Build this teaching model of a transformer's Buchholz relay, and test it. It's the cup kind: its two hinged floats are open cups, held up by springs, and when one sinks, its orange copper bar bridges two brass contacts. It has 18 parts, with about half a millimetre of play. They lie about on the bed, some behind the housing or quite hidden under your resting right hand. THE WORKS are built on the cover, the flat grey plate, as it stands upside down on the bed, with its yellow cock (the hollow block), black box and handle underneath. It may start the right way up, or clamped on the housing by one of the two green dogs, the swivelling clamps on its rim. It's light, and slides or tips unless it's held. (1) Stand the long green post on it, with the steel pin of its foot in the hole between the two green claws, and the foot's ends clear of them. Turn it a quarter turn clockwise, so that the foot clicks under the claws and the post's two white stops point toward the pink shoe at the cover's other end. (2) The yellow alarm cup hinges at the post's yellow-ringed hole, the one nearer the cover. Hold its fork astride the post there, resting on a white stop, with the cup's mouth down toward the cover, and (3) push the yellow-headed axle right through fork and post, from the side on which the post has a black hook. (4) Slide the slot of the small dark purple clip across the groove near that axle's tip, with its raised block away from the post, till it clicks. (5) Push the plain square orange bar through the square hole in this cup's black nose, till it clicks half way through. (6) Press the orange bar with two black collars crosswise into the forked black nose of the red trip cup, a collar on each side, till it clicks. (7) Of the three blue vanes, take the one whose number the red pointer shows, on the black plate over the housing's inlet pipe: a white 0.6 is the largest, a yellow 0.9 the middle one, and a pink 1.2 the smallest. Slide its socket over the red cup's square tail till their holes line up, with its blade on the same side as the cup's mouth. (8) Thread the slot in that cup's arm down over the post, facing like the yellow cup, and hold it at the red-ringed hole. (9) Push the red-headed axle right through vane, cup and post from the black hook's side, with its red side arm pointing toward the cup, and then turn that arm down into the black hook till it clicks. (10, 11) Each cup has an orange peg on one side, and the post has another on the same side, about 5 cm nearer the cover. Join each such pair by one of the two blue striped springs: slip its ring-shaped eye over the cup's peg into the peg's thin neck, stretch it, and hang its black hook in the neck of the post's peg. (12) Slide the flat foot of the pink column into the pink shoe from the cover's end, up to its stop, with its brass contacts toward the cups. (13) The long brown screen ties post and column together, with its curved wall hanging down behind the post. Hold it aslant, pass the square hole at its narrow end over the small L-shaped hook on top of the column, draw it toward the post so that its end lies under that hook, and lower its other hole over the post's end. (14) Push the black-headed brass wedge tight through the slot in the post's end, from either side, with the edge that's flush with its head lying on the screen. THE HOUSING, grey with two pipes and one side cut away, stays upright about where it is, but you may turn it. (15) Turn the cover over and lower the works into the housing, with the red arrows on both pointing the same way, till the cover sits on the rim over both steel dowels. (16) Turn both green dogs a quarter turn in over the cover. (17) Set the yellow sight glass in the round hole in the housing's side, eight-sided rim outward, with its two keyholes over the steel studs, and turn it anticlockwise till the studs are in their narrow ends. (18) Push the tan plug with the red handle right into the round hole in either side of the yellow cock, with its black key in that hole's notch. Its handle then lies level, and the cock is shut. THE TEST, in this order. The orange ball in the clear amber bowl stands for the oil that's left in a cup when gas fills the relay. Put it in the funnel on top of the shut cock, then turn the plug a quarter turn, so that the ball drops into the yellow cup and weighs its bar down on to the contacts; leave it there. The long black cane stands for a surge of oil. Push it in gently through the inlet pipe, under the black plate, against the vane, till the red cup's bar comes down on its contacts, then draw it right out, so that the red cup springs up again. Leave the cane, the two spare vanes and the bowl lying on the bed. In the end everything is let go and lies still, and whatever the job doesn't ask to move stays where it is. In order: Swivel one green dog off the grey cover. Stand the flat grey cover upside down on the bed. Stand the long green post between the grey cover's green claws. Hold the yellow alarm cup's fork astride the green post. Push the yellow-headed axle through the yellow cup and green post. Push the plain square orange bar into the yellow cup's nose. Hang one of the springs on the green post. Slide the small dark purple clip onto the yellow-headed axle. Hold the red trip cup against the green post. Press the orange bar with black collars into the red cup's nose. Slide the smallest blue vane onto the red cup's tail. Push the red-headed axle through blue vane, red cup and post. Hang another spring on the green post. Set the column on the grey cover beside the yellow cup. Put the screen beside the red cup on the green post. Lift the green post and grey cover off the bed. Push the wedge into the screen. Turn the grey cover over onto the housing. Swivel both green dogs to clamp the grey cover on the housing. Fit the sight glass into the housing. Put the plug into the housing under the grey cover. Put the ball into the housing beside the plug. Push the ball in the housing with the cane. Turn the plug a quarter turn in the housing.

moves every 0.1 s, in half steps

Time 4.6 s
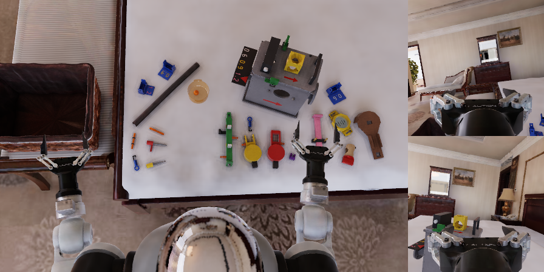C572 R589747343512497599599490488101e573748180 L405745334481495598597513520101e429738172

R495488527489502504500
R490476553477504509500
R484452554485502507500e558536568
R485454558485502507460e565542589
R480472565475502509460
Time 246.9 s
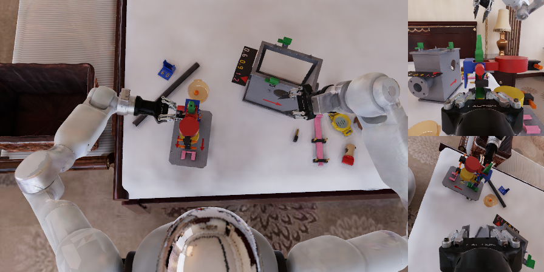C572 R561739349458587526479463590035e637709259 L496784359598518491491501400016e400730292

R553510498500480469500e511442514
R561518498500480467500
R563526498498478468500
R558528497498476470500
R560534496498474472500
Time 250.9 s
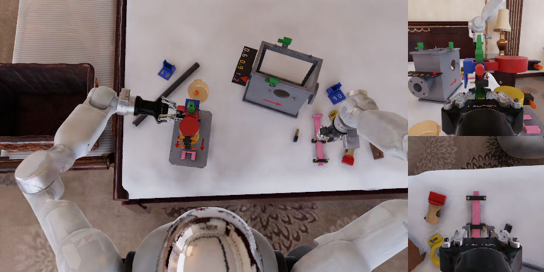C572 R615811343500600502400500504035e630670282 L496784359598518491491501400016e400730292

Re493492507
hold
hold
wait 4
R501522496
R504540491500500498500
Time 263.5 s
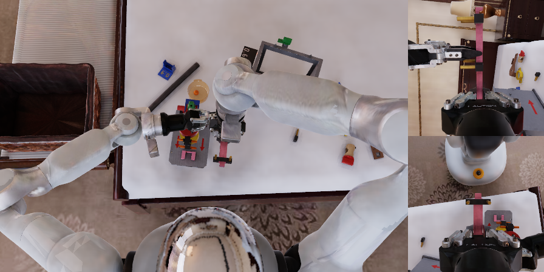C572 R520743322499600491401500512020e588623290 L523745344599500516501599490012e382718278

R500500500498500500509
R500502500498500500507
hold
hold
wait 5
R500478502
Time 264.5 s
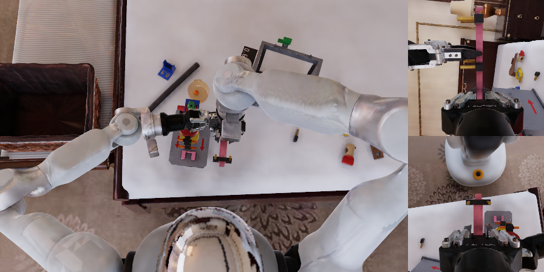C572 R520743323498600490401499512028e588623290 L523745344599501516501599490012e382719278

R501454504
R498440511
R498438511
R503454538511504506523e537512489 L496502489490498502490
R507470566518506511523e554526495 L491506477480498504490e484476489
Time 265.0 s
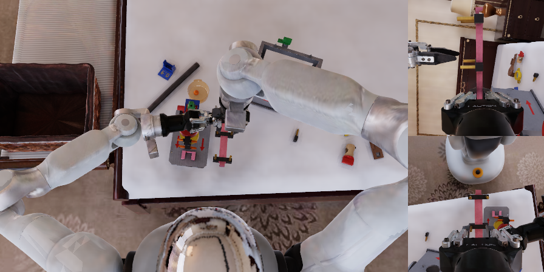C572 R521731327497600494401498513040e592621285 L522746343599502517500599484012e381718277

R508480572517508515517 L489506467478500504490e481472487
R503486546512506510505 L494502479487500505490
R507486547512506510500 L492504481487500505490
R512484561516506511500 L489510478480498504490
R518480572519508513500e546532495 L489514474478498504490
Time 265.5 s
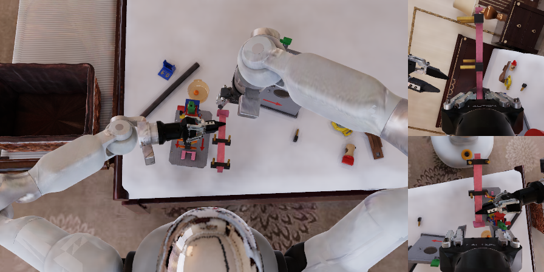C572 R524727342487599508402486517050e601626284 L520748336598509517497595468012e377713274

R511488545512506508500e533528502 L494508481486500503490
R514492542510504508500 L493512483487500505490
R525494556516504507500 L488520482481498506490
R534492567516506507500 L488524478479498506490
R523496542509504504500 L493516485486500503490
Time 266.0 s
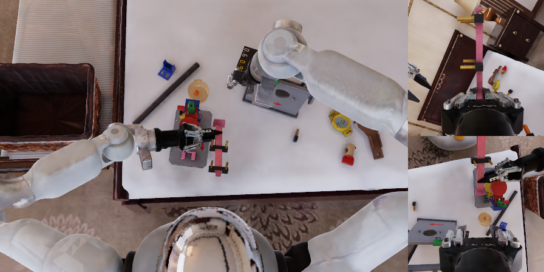C572 R530726355482596520404479519050e609632283 L517753331597516516494588453012e375710271

R525498544511504504500e526528499 L493516485486500503490
R531498555513504506500e534536497 L488522480481500506490
R535496562514506509500 L485528476477500507490
R522496540509502506500 L491516485486500503490
R529500535509502502500 L489518486486500503490
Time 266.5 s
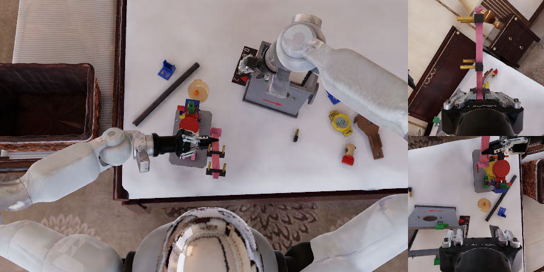C572 R537725367480593530406473519050e615638282 L515758327597522513491580440012e374709270

R543504544513502502500 L486524480480500504490
R555506550515502503500 L483528477478500504490
R535506532509502502500 L491518485486500503490
R534506530507502503500 L489520486486500503490
R545506542511500502500e527536493 L486526482480500504490
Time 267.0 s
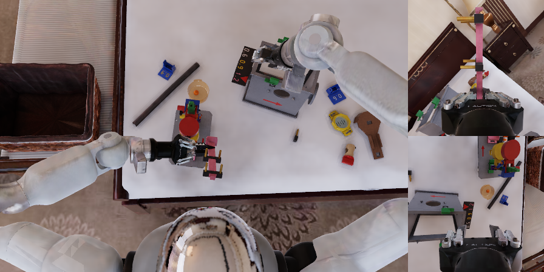C572 R548726378479589540406470517050e620643280 L512763322596526509488569428012e373708268

R560510547513502502500e533542491 L482532479476500505490
R534506530509502502500 L487522488484498503490
R537510523506502501500 L486522489486498503490
R551512529510500498500 L482526483480500502490
R565520532510500498500 L478532482476500503490e498510488
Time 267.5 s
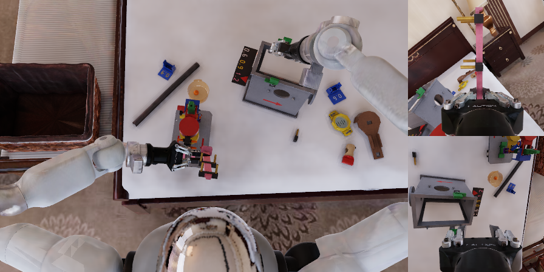C572 R560729386480586547406470514050e626650278 L508769317595530505487554417012e373707267

R540516519 L486522491484500503490e500510490
R544516518504500499500 L484522493486498501490
R554518524508498498500 L482526491480498500490
R569524527510500498500 L477534486476500503490
R544518514 L486522493486500501490
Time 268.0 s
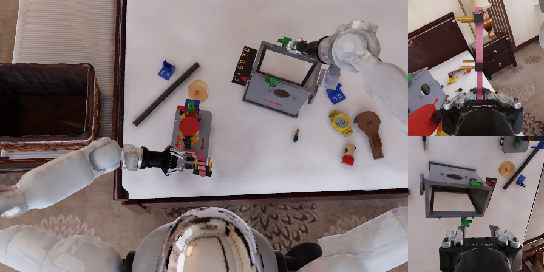C572 R573734392481583552405471512050e630656274 L504775314595532500487540409012e373709266

R544522508504498497500 L487522496486500501490
R555526510503496495500 L482528493480500500490
R569536509503498495500 L476536494478498500490
R544522506 L485524499485498499490
R543526502502498498500 L484526501485498499490
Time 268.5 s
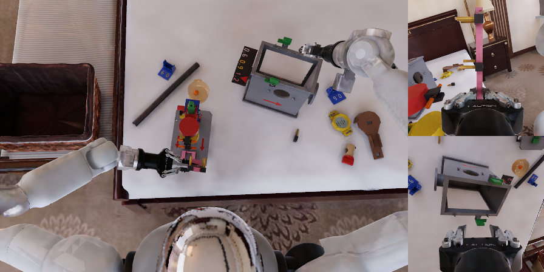C572 R585740394482582554404474508050e633660272 L500781313595531496488525404012e373711267

R554528504503496495500 L480530504479500498490e508524500
R570538503503498493500 L475540507477498498490e511530502
R545526501 L484528511485496499490
R542528496499498496500e501496494 L481534516485498499490
R552534494499494496500e502496491 L478542525481498498490
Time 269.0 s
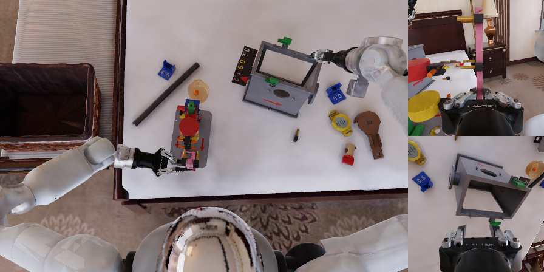C572 R598747394484582555403478504050e634662269 L495789315596528491489509401012e376716268

R566540493501494494500 L471556530477496498490
R544526495 L480540520485498499490e518534507
R540530488497498496500 L490520510e509524494
R546534487499496494500e501496496 L499502506
R562544482496496493500e501496496
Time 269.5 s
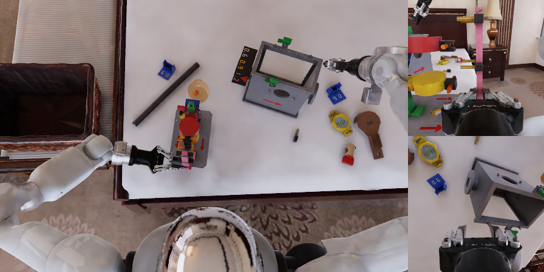C572 R610756391485583554402483500050e635663268 L492795318596527490490500401012e379721270

R545528489499496494500
R541526490499496496500
R548536484497496495500
R561546480496496493500e497496505
R538530486e493488507
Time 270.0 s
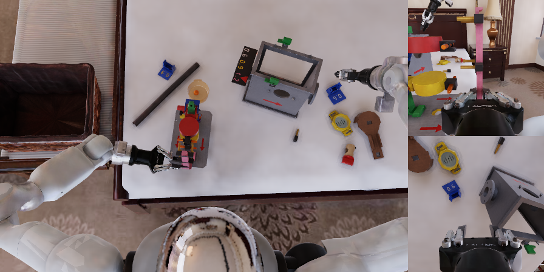C572 R621764388487585551401487497050e636664267 L492795318596527490490500401012e379721270

R539528482495496495500 Le500510490
R540530478495494495500 Le502512487
R553542471493496493500
R534532477495498497500
R537530479495496497500
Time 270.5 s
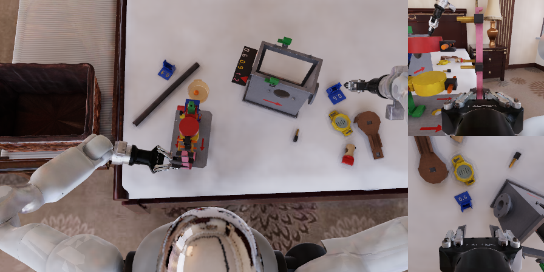C572 R632773381489588546401491493051e635664268 L492795318596527490490500401012e379723268

R542536473495494495500e493492514
R555546467493494493500e491492516
R534530477495496495500
R537528479495496495500
R539536472493494495500
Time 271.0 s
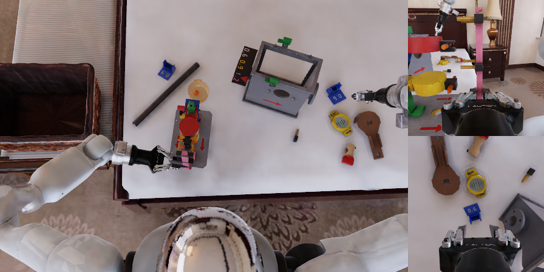C572 R642782375490591541401494489051e634664270 L492795318596527490490500401012e379723268

R550546464491494494500 Le502510489
R532530477495496497500 Le502512487
R531530473493496497500
R536536466491496496500e490500520
R546544456489496494500e491504524
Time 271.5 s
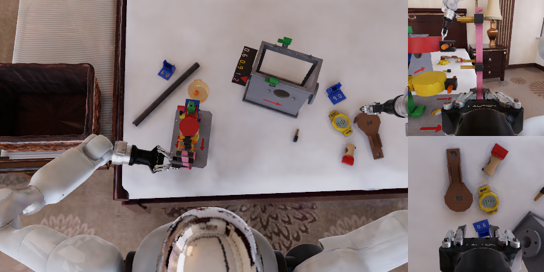C572 R651791366492594534401497486051e634666273 L492795318596527490490500401012e379724267

R529528472493496495500
R531530471493496495500
R534536465491494496500
R542542457489494496500
R529530472491496498500
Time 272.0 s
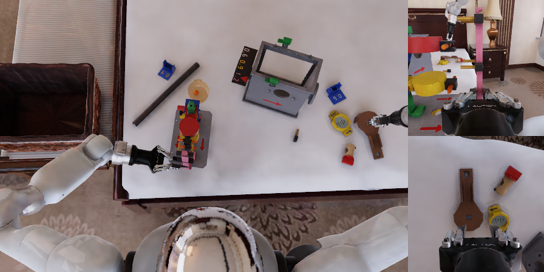C572 R660799358494596527402499483051e633669277 L492795318596527490490500401012e379724267

R524524477493498497500
R520522480493496497500 Le502508491
R520522480493496497500 Le502510489
R517518484495496497500
R512514487
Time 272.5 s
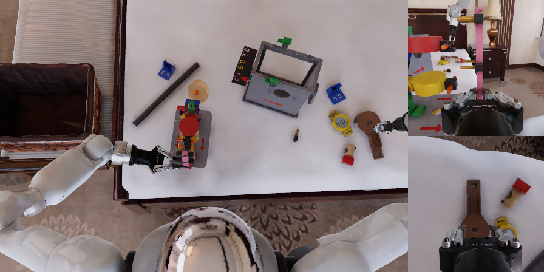C572 R665804353495597522402500481051e632672279 L492795318596527490490500401012e379725265

R510512490498498498500
R509510492
R507508493498498500500
R505508493496498501500
R507508495
